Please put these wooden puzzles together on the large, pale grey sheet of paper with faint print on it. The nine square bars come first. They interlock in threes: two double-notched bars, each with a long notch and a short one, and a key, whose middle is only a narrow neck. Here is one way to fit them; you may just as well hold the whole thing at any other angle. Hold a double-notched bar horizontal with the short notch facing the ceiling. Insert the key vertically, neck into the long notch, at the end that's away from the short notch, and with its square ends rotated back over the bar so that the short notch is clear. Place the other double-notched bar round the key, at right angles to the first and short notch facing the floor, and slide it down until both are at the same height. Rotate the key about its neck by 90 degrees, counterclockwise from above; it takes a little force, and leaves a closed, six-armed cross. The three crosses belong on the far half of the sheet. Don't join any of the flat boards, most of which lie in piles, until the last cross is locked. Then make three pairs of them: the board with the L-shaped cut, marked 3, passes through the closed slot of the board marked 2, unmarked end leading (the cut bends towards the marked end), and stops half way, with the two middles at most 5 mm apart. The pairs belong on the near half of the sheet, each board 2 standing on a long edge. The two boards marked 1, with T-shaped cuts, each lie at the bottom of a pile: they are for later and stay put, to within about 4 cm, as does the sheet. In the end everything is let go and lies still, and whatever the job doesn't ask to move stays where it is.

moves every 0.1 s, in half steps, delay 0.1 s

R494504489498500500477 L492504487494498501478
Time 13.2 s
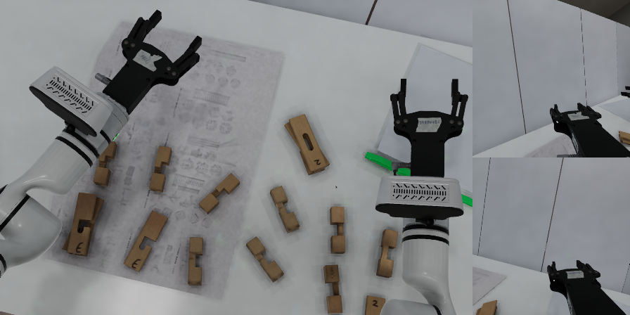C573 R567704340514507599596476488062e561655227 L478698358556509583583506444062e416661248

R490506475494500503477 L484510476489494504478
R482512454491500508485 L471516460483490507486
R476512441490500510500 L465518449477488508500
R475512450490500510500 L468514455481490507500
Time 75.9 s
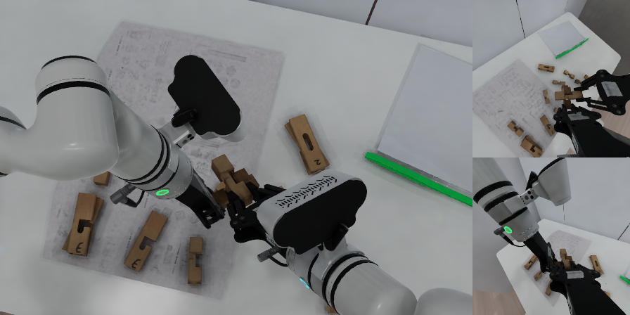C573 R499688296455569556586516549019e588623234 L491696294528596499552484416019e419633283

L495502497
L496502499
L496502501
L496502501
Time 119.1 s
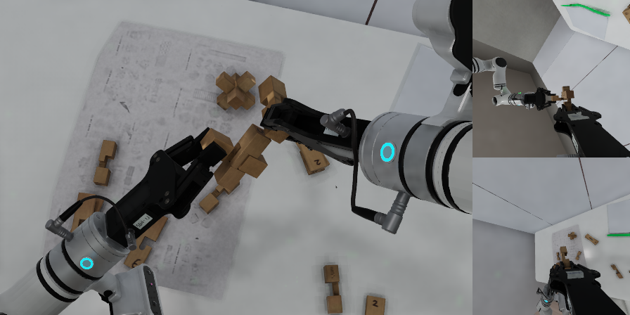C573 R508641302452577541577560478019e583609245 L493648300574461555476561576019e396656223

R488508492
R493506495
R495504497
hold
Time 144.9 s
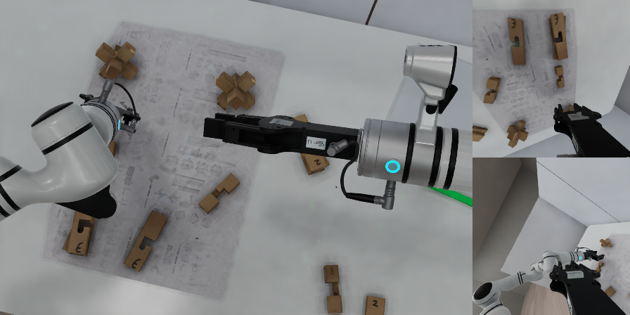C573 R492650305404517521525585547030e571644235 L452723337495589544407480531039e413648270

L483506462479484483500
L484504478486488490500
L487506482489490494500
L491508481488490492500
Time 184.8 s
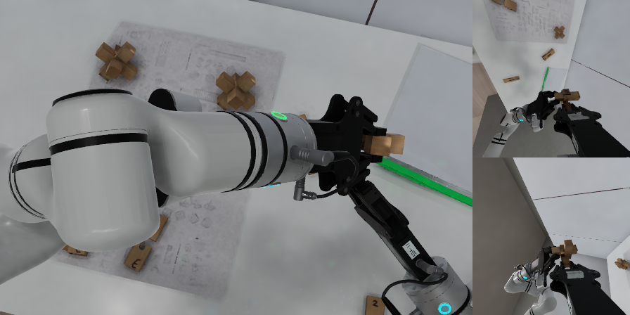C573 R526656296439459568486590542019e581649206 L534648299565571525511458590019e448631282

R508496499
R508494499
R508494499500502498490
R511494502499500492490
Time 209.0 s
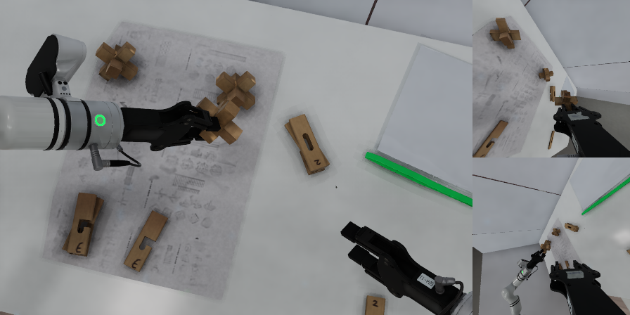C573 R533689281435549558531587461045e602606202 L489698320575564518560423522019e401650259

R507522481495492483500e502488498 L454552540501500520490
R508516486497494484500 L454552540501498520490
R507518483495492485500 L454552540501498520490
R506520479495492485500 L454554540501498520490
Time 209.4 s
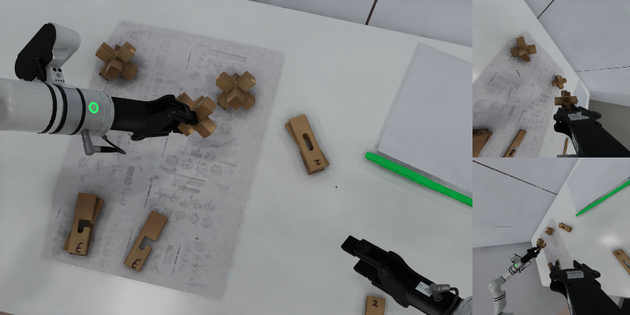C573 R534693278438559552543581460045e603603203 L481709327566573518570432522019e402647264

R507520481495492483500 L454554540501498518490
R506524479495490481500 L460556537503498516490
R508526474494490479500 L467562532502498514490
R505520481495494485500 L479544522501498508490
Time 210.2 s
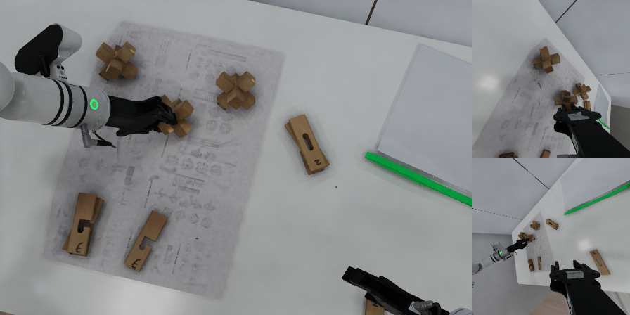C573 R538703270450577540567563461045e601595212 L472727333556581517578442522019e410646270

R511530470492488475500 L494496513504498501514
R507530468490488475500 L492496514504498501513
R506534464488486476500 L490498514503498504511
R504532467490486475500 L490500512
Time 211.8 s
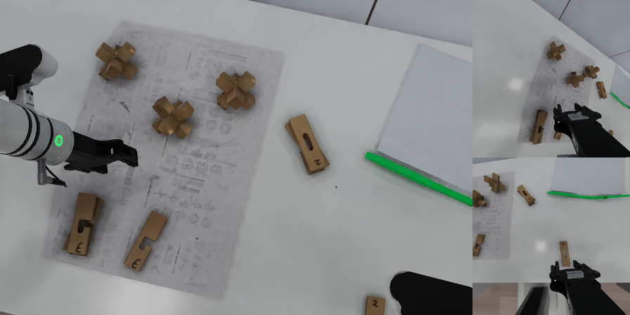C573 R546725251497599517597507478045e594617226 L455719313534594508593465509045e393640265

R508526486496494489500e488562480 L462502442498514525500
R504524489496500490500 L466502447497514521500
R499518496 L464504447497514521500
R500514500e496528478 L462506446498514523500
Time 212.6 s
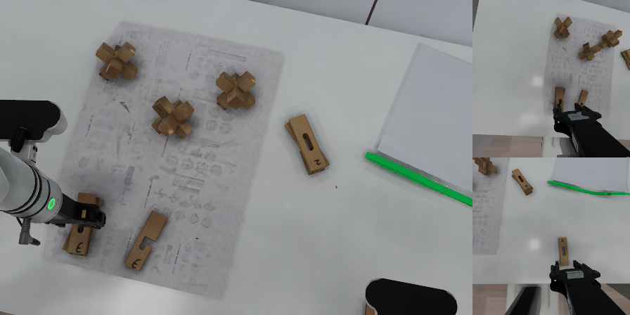C573 R547731249504599514598499482045e591630222 L442721292507600502600494492045e390638264

Re501514480 L487508474497506509500
Re500516476 L488506480499504506500
L493504485499504506500
L496508490
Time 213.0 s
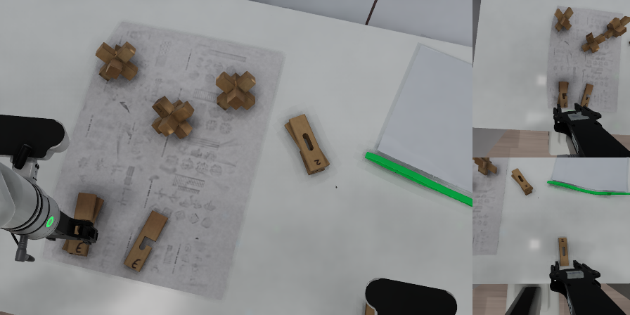C573 R546731249503599513598499482045e591632220 L439722288501600501599499489045e390639264

L500512498
L500516500
Re501510482 L500516498
Re501512482 L500510498
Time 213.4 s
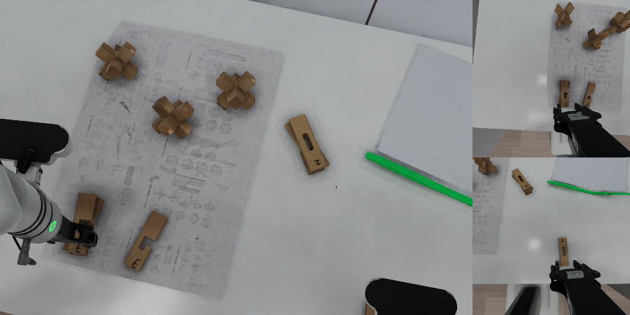C573 R547731249504599514598499482045e591632220 L439724287500600501599500488045e391639264

L500504500
hold
hold
hold
hold
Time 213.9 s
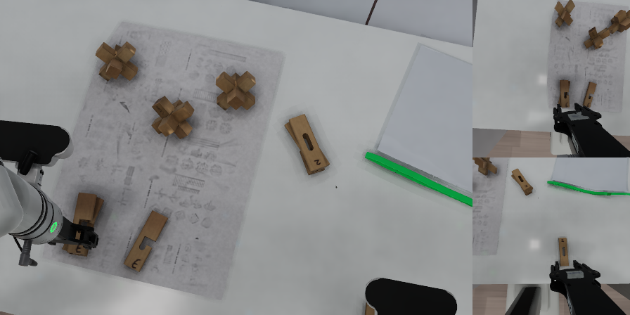C573 R547731249504599514598499482045e591634218 L439725287500600500599500488045e391640263

hold
hold
hold
R502514500 L500514500
R504524501 L502526500
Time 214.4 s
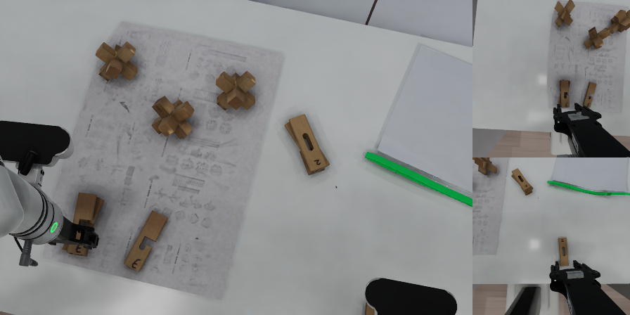C573 R547732249504599514598499482045e591634218 L439726287500600501599500488045e391640263

R504526497500498502500 L502528498500502498500
R501516496 L502516498
R501512496 L500512498
R502514498 L500514498
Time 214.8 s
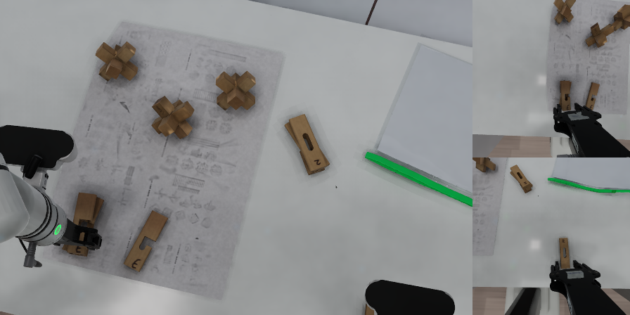C573 R547735250503599515598500483045e590635216 L439730288500600501599500487045e392641262

R500516498e492518489 L499516496
R499514496e492518487 L499514496
R500512500 L500512498
R500510502 L500510498
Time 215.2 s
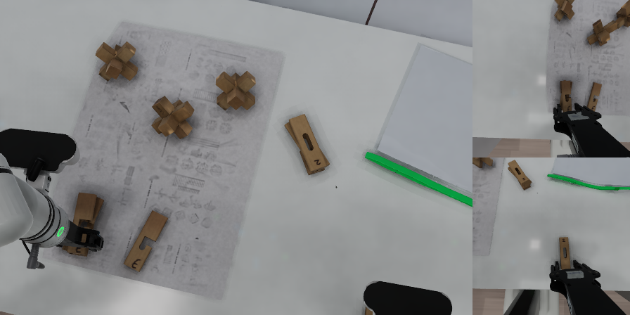C573 R547738249503599514599500483045e589637215 L439732287501600501599500487045e392642261

R498508500 L500508498
R498506498 L500506498
R500504498498500500460 L500502498500500500460
R500502498498500500460 L500502498500500500460
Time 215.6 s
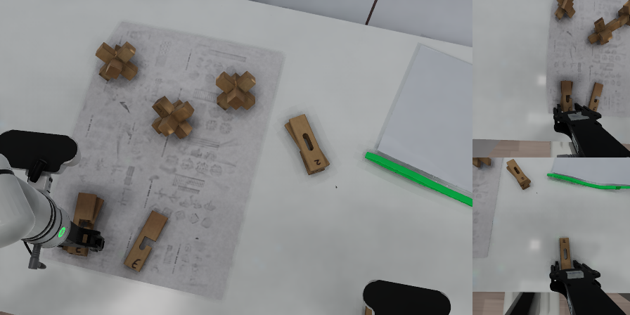C573 R547739250503599514598500483039e589638214 L439734287500600501599500487039e393643261

R498500498500500500467e497506494 L500500498498500500467
R498500500500500500473e497506494 L500500498498500500474
R498500498500500500473 L500500498500500500474
R500500498500500500473 L500500498500500500474
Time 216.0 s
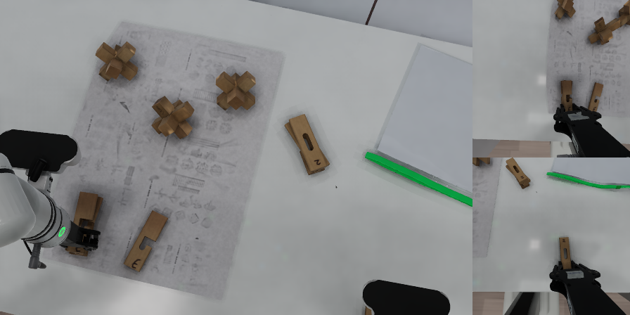C573 R547740250503599514598500483027e589639214 L439734287500600501599500487027e393643261

hold
hold
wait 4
R500484500 L500486500
R500466502 L500470500
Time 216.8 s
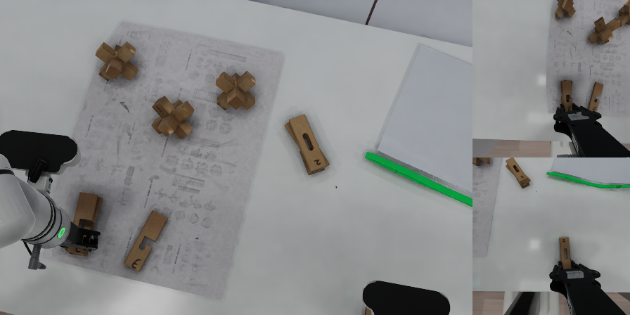C573 R547739249503599514598500483027e589638214 L439734287500600500599500487027e393642262

R474450515500498512490 L502440502500512502490
R447442523500494524490 L502420498499522504490
R436448531503492530490 L504424499499530506490
R438460531503494532490 L502436500499532506490
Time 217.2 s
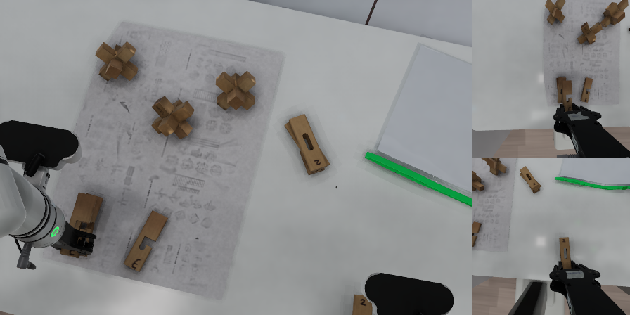C573 R540730250491599512598511485027e592634215 L440722285498600498597501477027e392638266

R453472524502496524490 L504452501499524504490
R458472528502496522490 L502454502499522506490
R448468525501494528490 L504450497497528507490
R460472527502498524490 L506458501499524504490
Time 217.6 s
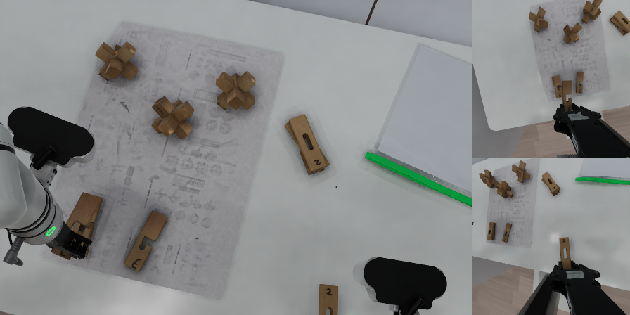C573 R527724253470595510595531490027e594629216 L440712283493600495591504459027e395633273

R456470526500498526490 L504454501499526504490
R437460525500494533490 L505444493497534507490
R435454536502494536490 L507438495497538507490
R439452533500494536490 L507440495497538507490
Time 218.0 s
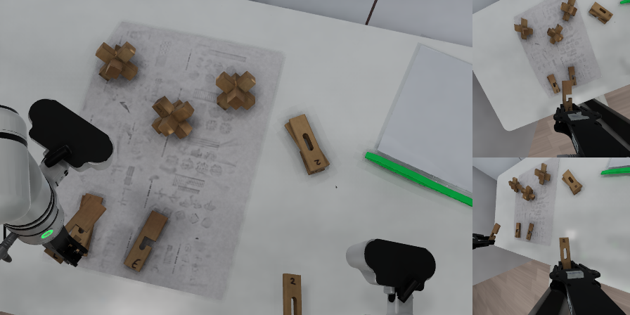C573 R515716256449586507586551494027e595627216 L441702280488599493580505440027e399627279

R440452531498496537490 L506442497497536507490
R440450529498496537490 L508442497497536507490e532440535
R442448526498496537490 L508442497497536507490e532430535
R443444524498494537490 L506440499497538507490
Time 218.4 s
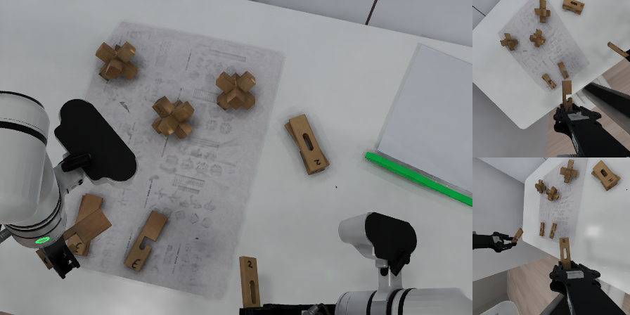C573 R501705261427569503569573499027e592632217 L442690277481598492561505421027e406618286

R447442523496494537490 L508442497497538507490
R449440523497494539490 L511442496497536507490
R451438523499494539490 L513442496497536507490e542424517
R453436522496494537490 L515442493495538507490e541416513
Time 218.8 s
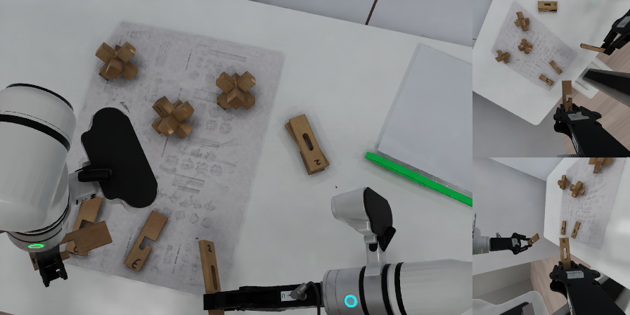C573 R490692264411546497546589501027e585640220 L443679275474596493537504407027e414608290

R457432522496494537490 L514440502499536506490
R461432521499492539490 L516442499497536507490
R467434520496492537490 L524448498497534505490e546436498
R469434520496492537490 L534452498497532505490e550432493
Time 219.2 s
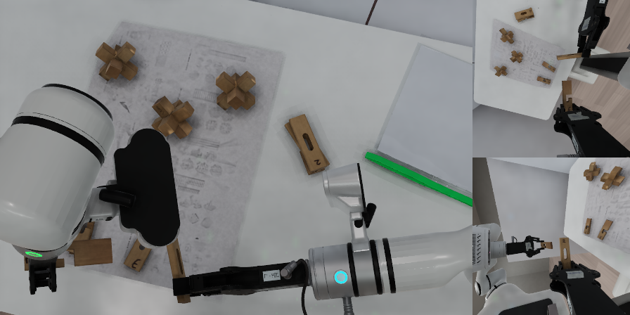C573 R481678267402519491519598502027e577646226 L445667273468595497511500401027e423596292

R480456516498496525490 L528470507500516502490
R490478510498498511490 L520490509
R495486507499500506490 L514500508
R493484507499500508490 L515500507e509472492
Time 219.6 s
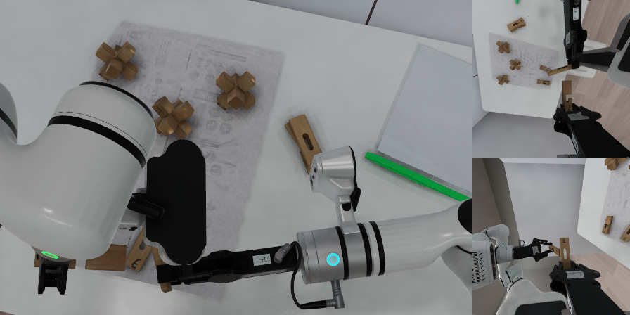C573 R477670269401504488504600501027e570647231 L450662274466594499501499400027e429588291

R495488505499498506490 L513500504e507466491
R497492505 L509498507
R499496504 L505498503
hold
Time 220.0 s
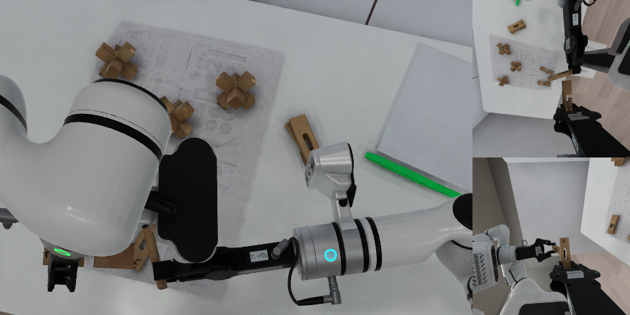C573 R477668270401501487501600500027e568648233 L452662274466594499501499400027e430585290

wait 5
L500502500493494497490
L502504500487486494490
L508504501489488496490
L519502503
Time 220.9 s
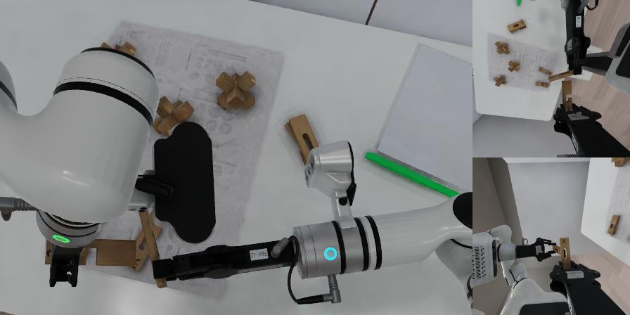C573 R477668270401501487501600501027e568647233 L453662274468595493506494400027e428585290

L519500503e520486497
L515500504e517484495
L511498504
L507496503
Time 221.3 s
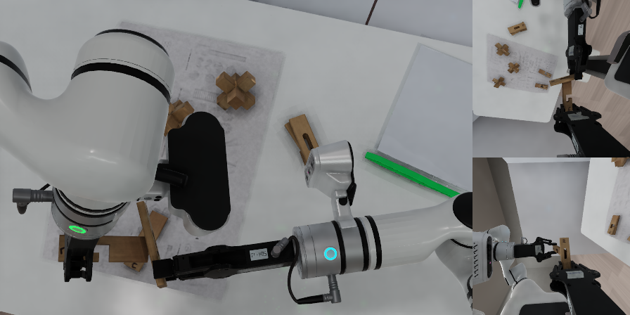C573 R477668270401501487501600501027e568647233 L456662275469595491507493400027e429584290

L502498502499502496490
L498502502499502494490
L496506503500502488490
L497510505501500482490e444494493
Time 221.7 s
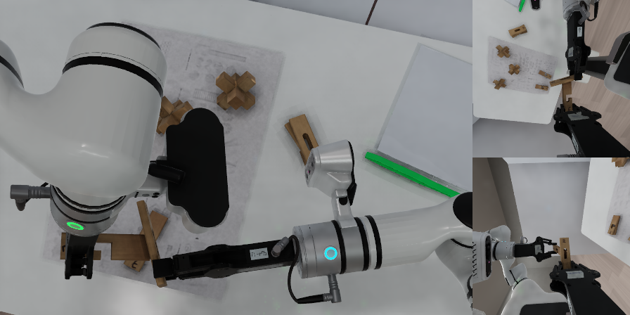C573 R477668270401500487500600500027e568647233 L456662275472596491506493400027e427584290

L495512505500500478490
L495514505500498476490
L495516505502496475490
L495518505502494477490
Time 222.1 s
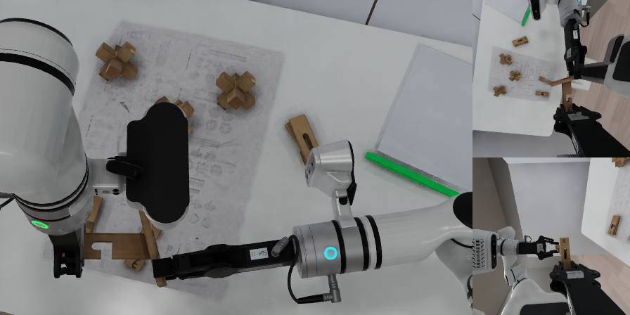C573 R477668270401501487500600501027e568647233 L456665276487599491504492400027e414584288

L496518499501490480490
L497516494501484480490
L499512492502480487490
L500506490502480498490
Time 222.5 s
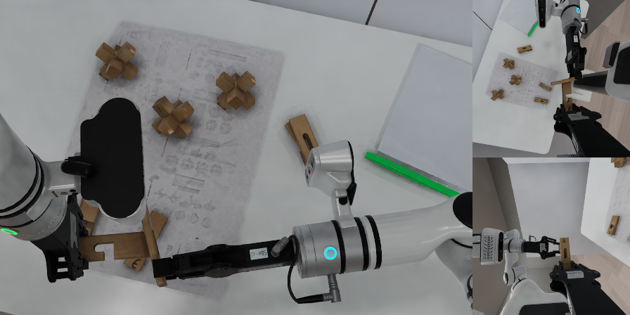C573 R477668271401501487501600501027e568647233 L456668275503600491511491401027e402585284

L502502489502482500490
L505502491502482500490
L503502495500488500490
L506502497500494500490
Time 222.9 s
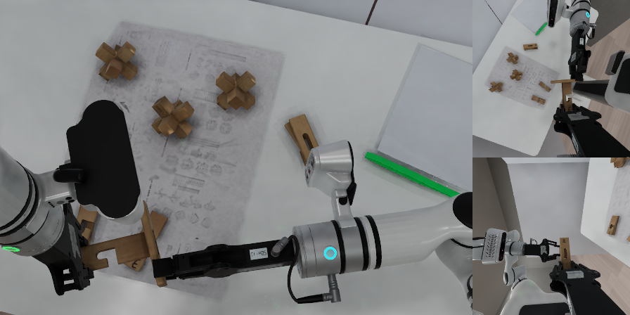C573 R477668271401501487501600501027e568647233 L457669272505600492525491403027e400584283

L510500496500494500490
L514500500
L517500503500498500490
L511502502
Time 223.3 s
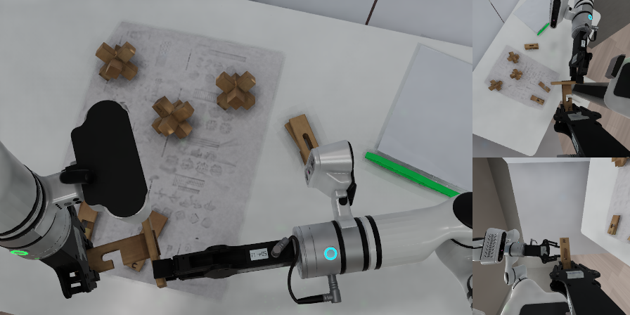C573 R477668270401501487500600500027e568647233 L459669272505600492528491404027e402584284

L504502501
hold
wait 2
L513500506
L524498508498502500490
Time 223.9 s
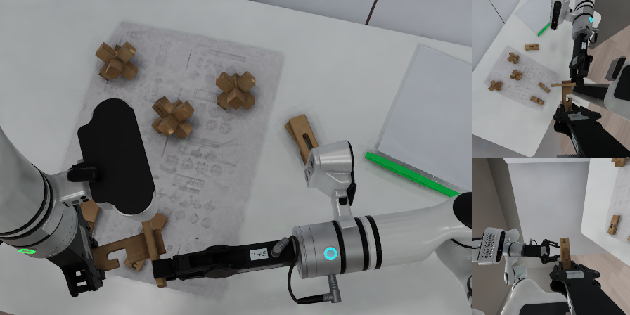C573 R477668270401501487501600500027e568647233 L460669272505600492529491405027e403585285

L524498508
L519500505498502502490
L515500504
L517500503
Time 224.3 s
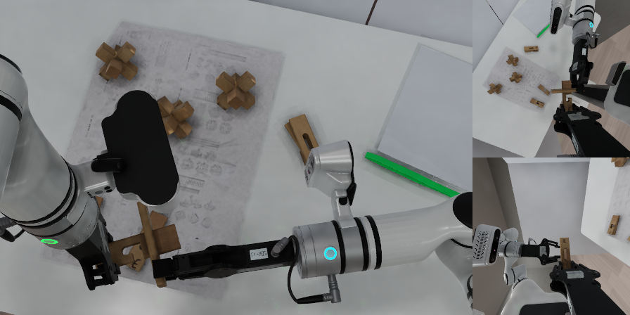C573 R477668270401501487501600501027e568647233 L464669274504600491528490404027e408585287

L509500503
L509500503
L513500504
L515500504
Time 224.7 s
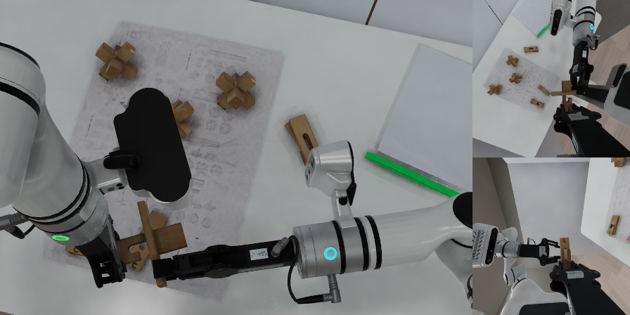C573 R477668270401501487501600501027e568647233 L465669274503600491528490404027e410586288

L515498504
L513498504
L511498502
L511500502
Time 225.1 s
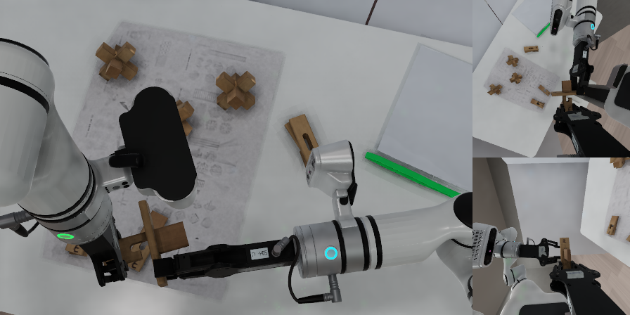C573 R477668271401501487501600500027e568647233 L466669274502600491528491404027e411586288

L511500502
L511498502
L508498501
L506500501
L506500501
L504500501
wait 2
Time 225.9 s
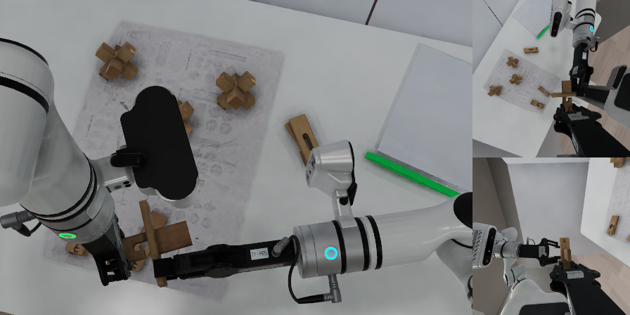C573 R477668270401501487501600500027e568647233 L467669275504600491528490404027e411586288

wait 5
L502500500
L504500501
hold
R502504502 L492500499
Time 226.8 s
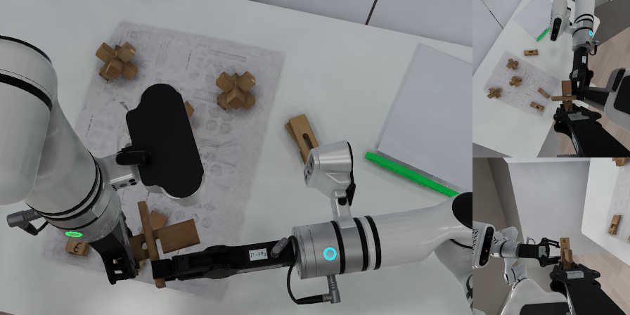C573 R476668270401500487500600500027e568648233 L469668275505599491527490404027e412586288

R502504502 L489502498
R502504502 L489502498
R502504502 L492500499
R502504502 L492500499
L496500499
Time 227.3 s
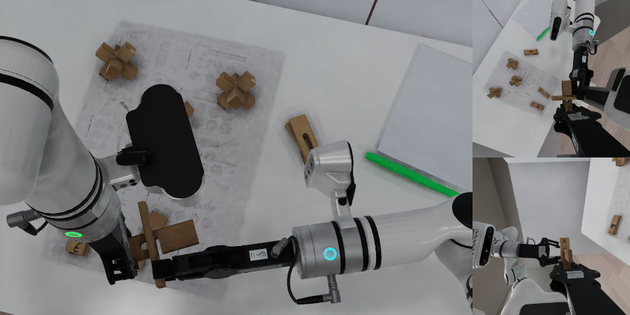C573 R476668270401500487500600501027e568648233 L468669275504599491527490404027e412586288

hold
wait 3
L494500501
L490500500
L481500497
